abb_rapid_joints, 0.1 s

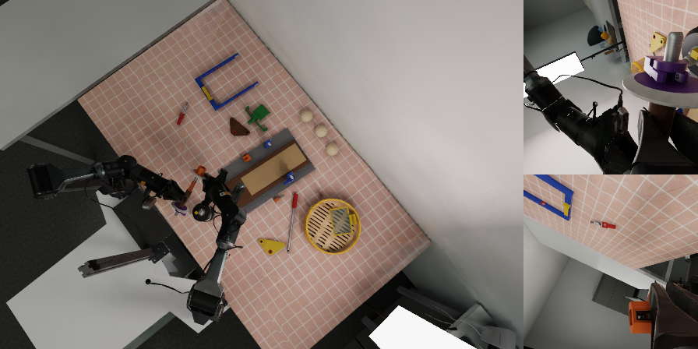R joints 34 102 -85 55 57 71, 293 69 234, -1 81 -59, -88 -29 -38, 7. L joints -18 61 -16 70 -52 66, 181 64 210, 37 -91 -17, 29 29 -91, 20. Camera 341 -178 1400, 9 11 -99, 78 -63 0
T_ROB_R: MoveAbsJ [33.7,102.2,-85.4,54.7,56.5,71.5], vmax, fine, tool0;
T_ROB_R: g_MoveTo 7.4;
T_ROB_L: MoveAbsJ [-18.3,60.8,-16.3,69.8,-52.1,65.6], vmax, fine, tool0;
T_ROB_L: g_MoveTo 19.9;

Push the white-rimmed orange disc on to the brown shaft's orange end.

T_ROB_R: MoveAbsJ [34.0,100.7,-83.3,54.7,55.6,70.9], vmax, fine, tool0;
T_ROB_R: g_MoveTo 0.0;
T_ROB_L: g_MoveTo 0.0;
